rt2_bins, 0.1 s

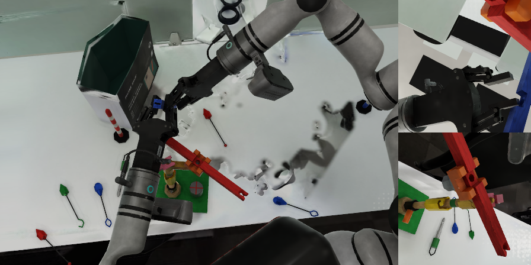R 417 -100 342, 16 74 -66, 14 64 75, 26. L 409 -62 394, 70 -71 2, 64 62 -45, 24. Camera 124 49 1017, 30 -20 -93, -57 -82 0

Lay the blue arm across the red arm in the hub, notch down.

0 127 129 128 128 129 129 134 125 138 129 131 126 128 255
